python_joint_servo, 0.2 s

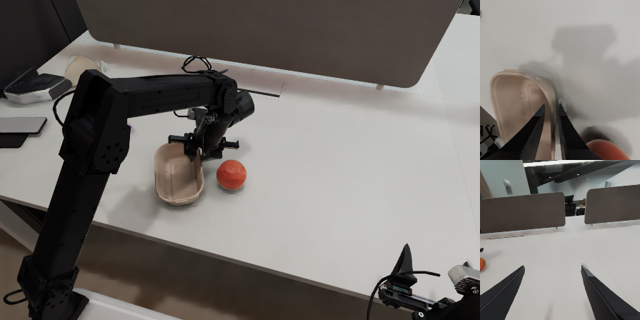R joints 9 2 1 -1 6 5, 246 -284 160, 100 5 -7, 5 -100 -8, 88. L joints -22 131 108 -75 -23 -52, 406 215 32, 1 40 -91, 49 -80 -35, 22. Camera -22 -58 612, 61 22 -76, 34 -94 0
right.servo_j([0.164, 0.036, 0.023, -0.025, 0.109, 0.088])
right.gripper.move(0.088)
left.servo_j([-0.386, 2.287, 1.885, -1.303, -0.409, -0.910])
left.gripper.move(0.022)

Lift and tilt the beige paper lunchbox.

left.servo_j([-0.388, 2.292, 1.890, -1.297, -0.422, -0.904])
left.gripper.move(0.001)
